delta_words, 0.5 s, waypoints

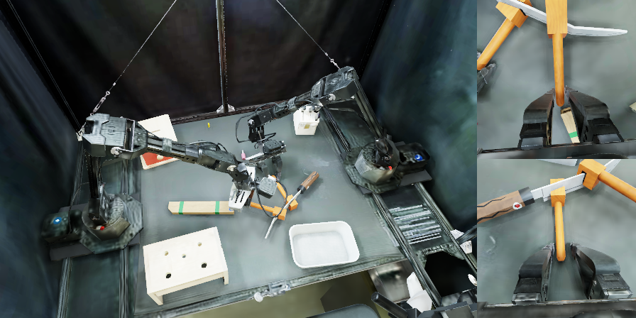R 123 891 597, 33 63 -71, -91 0 -42, 25. L 26 864 484, 28 96 -6, -33 4 -94, 14. Camera 905, -1 79 61, 100 1 0

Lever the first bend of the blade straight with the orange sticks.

R right 0 tipaway 0 open 3 L left 4 down 2 near 4 ccw 1 tipleft 1 close 14
